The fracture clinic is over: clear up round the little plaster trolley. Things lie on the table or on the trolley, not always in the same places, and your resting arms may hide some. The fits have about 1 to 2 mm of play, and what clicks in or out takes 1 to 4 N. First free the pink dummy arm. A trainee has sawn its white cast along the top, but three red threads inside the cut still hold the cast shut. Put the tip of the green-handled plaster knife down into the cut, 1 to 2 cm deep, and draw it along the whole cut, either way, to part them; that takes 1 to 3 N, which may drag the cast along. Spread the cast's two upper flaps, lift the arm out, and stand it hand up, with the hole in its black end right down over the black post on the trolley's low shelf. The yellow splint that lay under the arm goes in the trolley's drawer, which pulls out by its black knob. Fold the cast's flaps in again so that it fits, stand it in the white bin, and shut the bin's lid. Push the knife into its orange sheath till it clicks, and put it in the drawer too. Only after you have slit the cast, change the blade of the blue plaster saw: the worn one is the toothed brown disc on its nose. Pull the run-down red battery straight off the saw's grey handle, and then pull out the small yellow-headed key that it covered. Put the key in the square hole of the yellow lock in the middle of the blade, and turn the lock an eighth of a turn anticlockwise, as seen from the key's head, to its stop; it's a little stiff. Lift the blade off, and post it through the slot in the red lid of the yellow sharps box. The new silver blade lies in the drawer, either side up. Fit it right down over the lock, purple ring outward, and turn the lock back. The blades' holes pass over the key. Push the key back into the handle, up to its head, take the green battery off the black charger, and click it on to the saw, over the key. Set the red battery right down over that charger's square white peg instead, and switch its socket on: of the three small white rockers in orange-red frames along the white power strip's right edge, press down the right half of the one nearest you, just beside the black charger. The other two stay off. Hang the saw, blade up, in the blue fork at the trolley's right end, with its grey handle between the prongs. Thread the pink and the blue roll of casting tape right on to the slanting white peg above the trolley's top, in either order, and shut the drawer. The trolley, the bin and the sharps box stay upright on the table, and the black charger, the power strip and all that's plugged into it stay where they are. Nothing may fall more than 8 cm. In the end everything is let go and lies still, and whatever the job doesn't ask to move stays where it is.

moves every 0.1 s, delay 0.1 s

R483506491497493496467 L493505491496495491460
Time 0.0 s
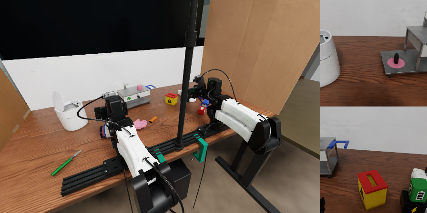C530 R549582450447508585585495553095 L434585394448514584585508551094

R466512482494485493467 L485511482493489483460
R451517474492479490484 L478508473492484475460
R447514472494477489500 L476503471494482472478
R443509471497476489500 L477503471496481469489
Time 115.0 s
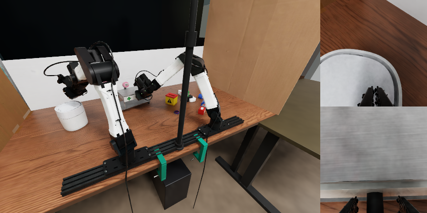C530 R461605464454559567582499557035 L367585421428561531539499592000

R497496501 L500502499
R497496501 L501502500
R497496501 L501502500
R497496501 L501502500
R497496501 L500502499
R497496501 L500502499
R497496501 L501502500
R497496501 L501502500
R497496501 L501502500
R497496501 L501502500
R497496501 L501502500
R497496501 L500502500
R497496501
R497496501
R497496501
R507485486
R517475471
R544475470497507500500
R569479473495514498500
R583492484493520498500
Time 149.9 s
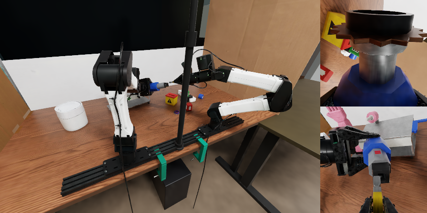C530 R522563428418535546557534575008 L489581449551533579488411545054

R502504499
R501502499
hold
hold
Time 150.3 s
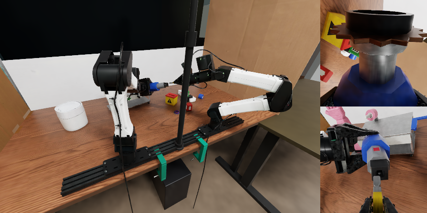C530 R522564428419536546557534575008 L489581449551533579488411545054

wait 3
R496500503492500494493 L502503497506504509490
R491500505484500489493 L504505495511506518490
R484496508476501485494 L506509492517509528490
R481495508472502483493 L506514488521510534490
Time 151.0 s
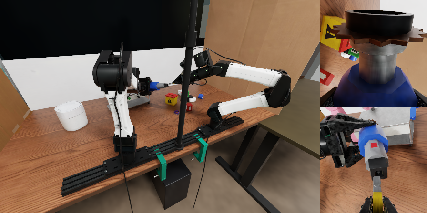C530 R521564428423550540561537570008 L489580449551531580497407538054

R479492508470504484493 L507518485522511538490
R478491509470505485493 L507518483523511541490
R479493509469507485493 L507515484524510542490
R479493509469508485493 L506513484525510543490
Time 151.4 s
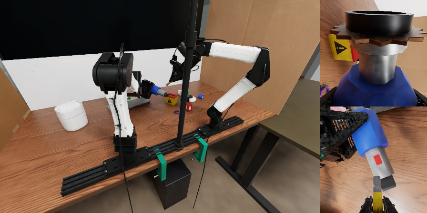C530 R516564431442579520574541553008 L491583447549530582533407514054

R481494507474508489493 L505514485525509543490
R483496506480507492493 L504515485525509544490
R490498503488504496493 L504516485524508544490
R493499503494503499493 L504517484523508545490
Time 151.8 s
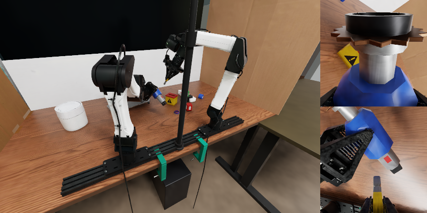C530 R511562433456590501584540536008 L493584444547526584567427485054

R490515501497501500493 L504516484523507545490
R485529500 L503516484523507545490
R488530498498500498493 L502516485523506545490
R497525494496499496493 L502517485522505546490
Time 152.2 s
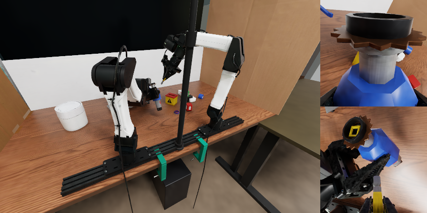C530 R507564435454589501584543533008 L495586441545523586587466464054

R499515496498499497493 L502520485521505546490
R499513497498499497493 L502523485520504547490
R499512497498499497493 L501524487516503541490
R499512498499499497493 L500527488511502535490
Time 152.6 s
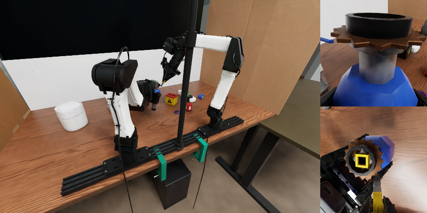C530 R507566434455589499584543532008 L496586439541517590589515456054

R499511499 L501524488504502524490
R498507501 L503522489500502516490
R498502501 L506519489498503509490
R498500501 L508519489497503506490
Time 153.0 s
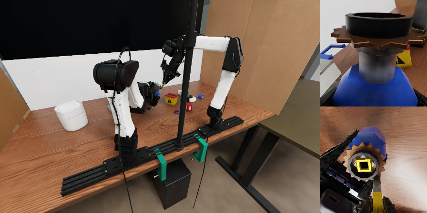C530 R507569433457590498585541532008 L495588438536517592584537460054

L509519488496504505490
L509519488495504504490
R499498501 L509518489496504504490
R499496502 L509515490496505503490
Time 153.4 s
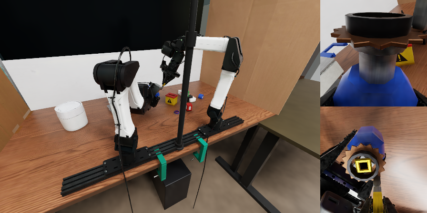C530 R507570433459591497586540533008 L494589438534518592584539462054

R499495502 L509512492497505502490
R498494503 L509509494497505502490
R498494503 L509509494497506502490
R497494502 L509507495498506501490
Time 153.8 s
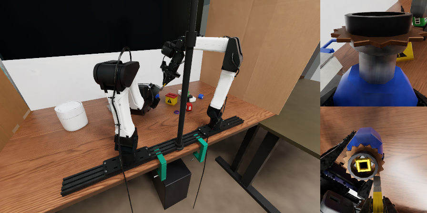C530 R506570433459591498586540533008 L495591436535520592582540460054

R502496498 L502500500
R502496498 L493495505501496498490
R502496498 L491494506501495498490
R502496498 L491494505501495498490
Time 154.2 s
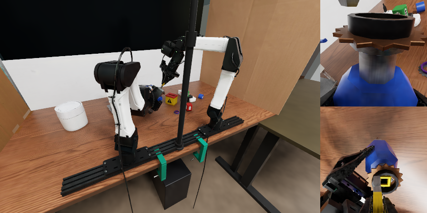C530 R506569434457590499585541533008 L499594434542523588578540452054

R501497498 L492494505502495498490
R501498499 L493494505502496499490
R501498499 L494496504501496499490
L496499503
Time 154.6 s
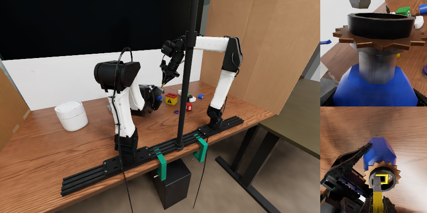C530 R506569433457590498585541533008 L498593435540522589579540454054

L498499502
hold
hold
hold
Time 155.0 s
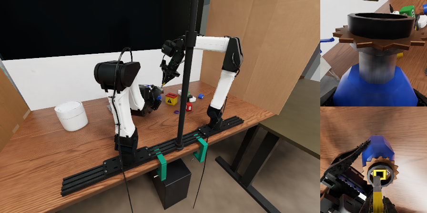C530 R506569433457590498585541533008 L497593435539522590580540456054

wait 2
R498504500
R496509499500499500493
R497509499
R499509499
R500510498
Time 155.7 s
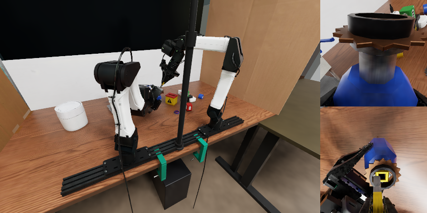C530 R505568434456590499584542534008 L497593435539522590580540456054

R500510498
R500510498
R500510498
R500508498
R500506499
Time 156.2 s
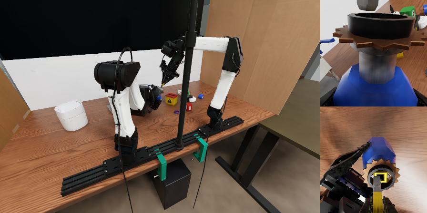C530 R505570433456590499585541534008 L497593435539521590580540456054

R500504500
R500502500
hold
hold
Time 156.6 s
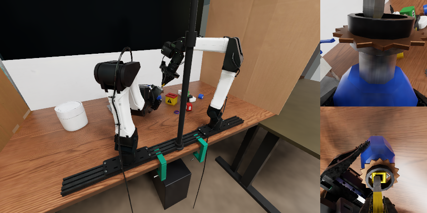C530 R506570433457590498585541533008 L497593435539521590580540456054

R501501500
R502502500499500499493
R502502500
hold
hold
R502501500
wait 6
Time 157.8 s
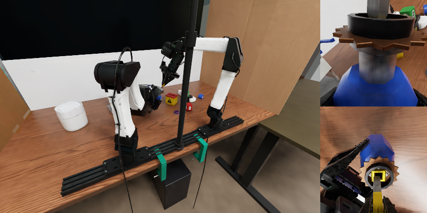C530 R506571433457590497585541533008 L497593435539521590580540456054

hold
hold
R500500501500501499493
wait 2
R499498502
R500498502
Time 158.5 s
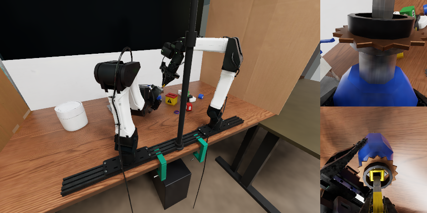C530 R506571432458591497585540533008 L497593435539521590580540456054

R500498502
R500498502
R499498502
R499498502
R500498501
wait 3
R500499499
R500500498
R500501498
R500502498500499500493
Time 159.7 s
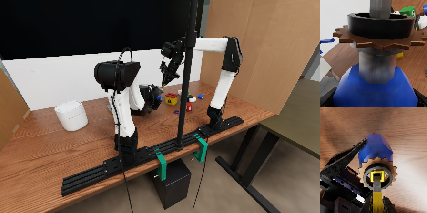C530 R506571433458591497586540532008 L497593435539521590580540456054

R499503498
R498504498
R498505498
R497507498
R495510499500499501493
R494514498500499502493
R497516496
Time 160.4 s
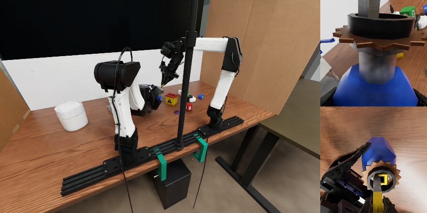C530 R504571434456590499585542533008 L497593435538522590581540456054

R501514495 L501498499
R502511494 L503495499
R502510494 L503495499
R502510494 L503495499
R502510494 L502495499
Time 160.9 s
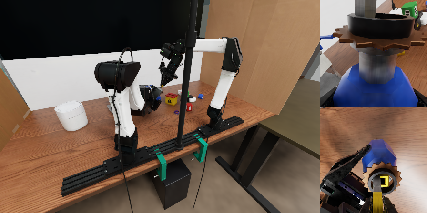C530 R504572434455589499584542533008 L496594435537523590581540457054

R502509494498499498493 L502495499
R502509495497499498493 L502495499
R501508496497499498493 L502494500
R501508496497499498493 L501494500
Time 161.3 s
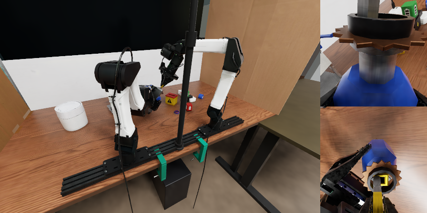C530 R504573434455589500584543533008 L496594435537524590581540456054

R504498498498499498493 L502494500
R507489500498499498493 L502495500
R507483501 L502495500
R504480503 L499498500
R502486504 L497504501
R500489505 L496507501497498501490
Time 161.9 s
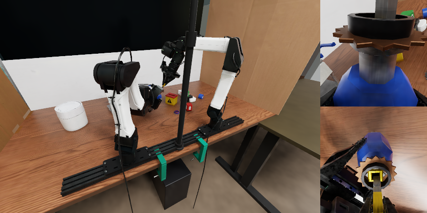C530 R507570432459591497586540532008 L498591435540519590580540456054

R498490506501499503493 L497507501497498501490
R498490507501499503493 L497507501497498501490
R498490507501499503493 L498505501
R498490507501500503493 L498504501
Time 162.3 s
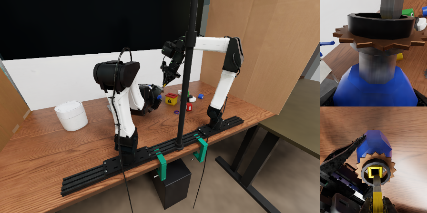C530 R507570432459591496586540533008 L498592435539521590580540456054

R498492505 L498503500
R498495502 L499503500
R499498501 L500502500
L500502500
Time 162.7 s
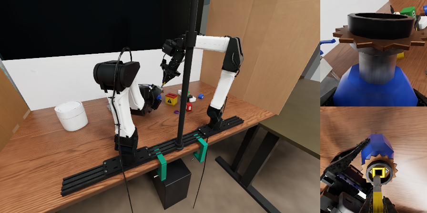C530 R507568433457590497585542533008 L497592435538521590580540456054

L500502500
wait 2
R499504499500500499493
R498509497499500498493
R498509497
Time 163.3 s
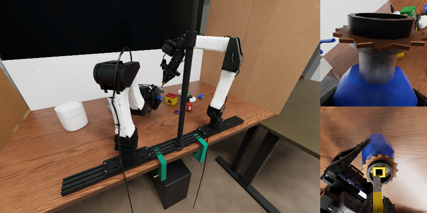C530 R506568433457590497585542533008 L497592435538522590580540456054

R499508497
R499507498
R499507498
R499507497
R499507497
R500506498
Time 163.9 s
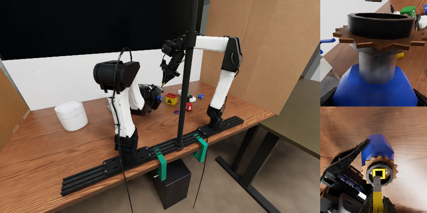C530 R506568433457590497585542533008 L497592435538522590580540456054

R501505498
R501504499
R501503499
hold
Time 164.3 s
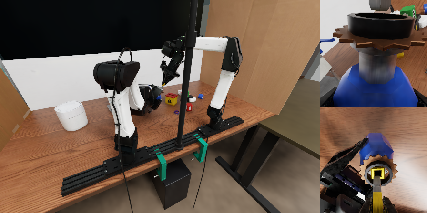C530 R506570433458591496585541532008 L497593435538522590580540456054

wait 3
R500500500
R499501500
hold
hold
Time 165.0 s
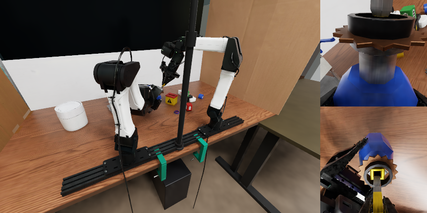C530 R506570433458591496585541532008 L497593435538522590580540456054

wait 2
R500501500
R500502499
R500502499
R500502499
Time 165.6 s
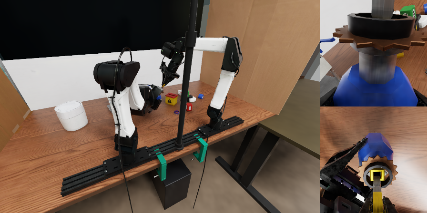C530 R506571433458591496585541532008 L497593435538522590580540456054

R498502500
R497502500
R498501500
hold
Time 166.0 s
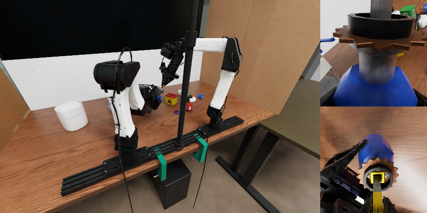C530 R505572433458591497585541533008 L497593435538522590580540456054

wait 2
R495504501500500501493
R492507501500499501493
R493507500
R495504499
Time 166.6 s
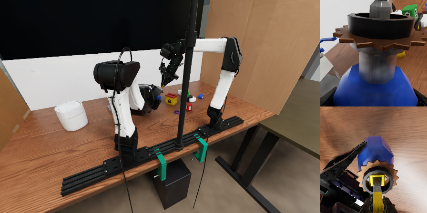C530 R504573433458591498585541533008 L497593436537522590581540457054

R496502499
R497501499
R497500498
R497500499
R497500499
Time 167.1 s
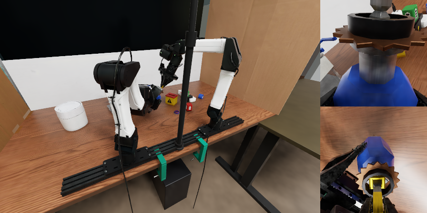C530 R504574433458591497585540533008 L497593436537522590581540457054

R498499499
R498499499
R498498499
R498498499
R498498499
R499498499
R499498499
R499498499
R499498499
R499498499
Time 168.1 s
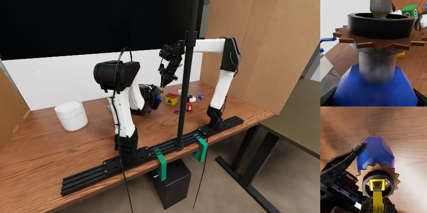C530 R504574433458591497585540533008 L497593436537522590581540457054

R499498499
R499498499
R499498499
R499498499
R499498499
hold
R499499499
hold
R499499499509482501493
R500499500517465501493
R500500500524450501493
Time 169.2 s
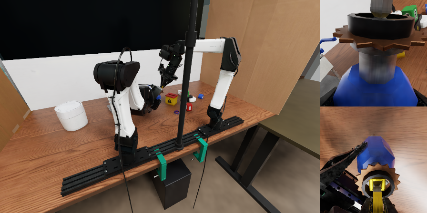C530 R504574433458591497583539540008 L497593436538522590581540457054

R500500499528443501493
R500500499530439500493
R500501499531437500493
R499501500523453500493
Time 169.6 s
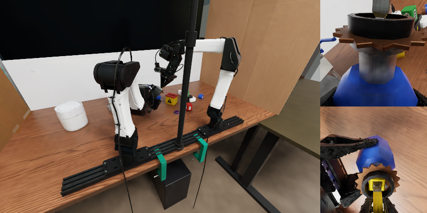C530 R504574433458591498550525583008 L497592436538522590581540457054

R499501500515470500493
R500500500503494499494
R500500501494511499494
R500500501494511499494
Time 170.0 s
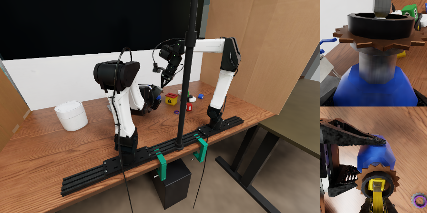C530 R504574433458591498529515595008 L497593436537522590580541457054

R500500501496508499494
R500500501498505499493
R501500501499503499493
hold
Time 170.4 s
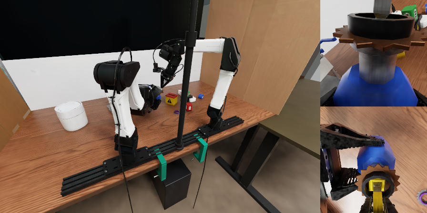C530 R504574433458591498535518592008 L497592436538522590581540457054

hold
R501500501500501500524
R501500501500500500523
R501501502500500499516
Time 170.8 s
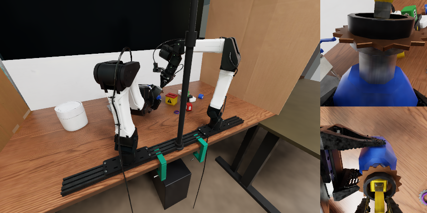C530 R503574432457590496536520591021 L497592435538522590581540456054

R503502505502501498500
R504503505502501497500
R505504504502501497500
R513487505502502498500
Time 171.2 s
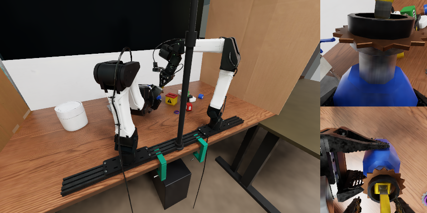C530 R503573432457590496535521591029 L497592435538522590581540456054

R521471504
R515469507503503513500
R508475510505503527500
R505490503503501535500
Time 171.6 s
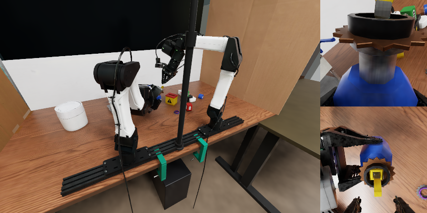C530 R506567435452587500538521590029 L497592435538522590581540456054

R504502496500498536500
R502510492500494535500 L495494502499499492490
R501513489500491535500 L492489505498497484490
R501513488501488534500 L490483506497496474490
